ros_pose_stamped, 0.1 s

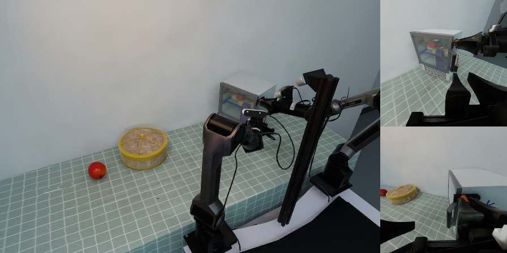R 339 -179 241, 93 33 -17, 34 -94 0, 13. L 264 -85 203, 70 -66 -26, -68 -73 1, 30. Camera -441 580 841, 73 -37 -58, -45 -89 0
right_pose: {position: {x: 0.3388, y: -0.1790, z: 0.2414}, orientation: {x: -0.753, y: -0.131, z: -0.636, w: 0.109}}
right_gripper: {position: 0.0128}
left_pose: {position: {x: 0.2639, y: -0.0850, z: 0.2026}, orientation: {x: 0.738, y: -0.290, z: 0.566, w: 0.227}}
left_gripper: {position: 0.0300}

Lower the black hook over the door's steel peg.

right_pose: {position: {x: 0.3364, y: -0.1766, z: 0.2342}, orientation: {x: -0.757, y: -0.139, z: -0.629, w: 0.114}}
right_gripper: {position: 0.0297}
left_pose: {position: {x: 0.2640, y: -0.0850, z: 0.2026}, orientation: {x: 0.738, y: -0.290, z: 0.566, w: 0.227}}
left_gripper: {position: 0.0304}
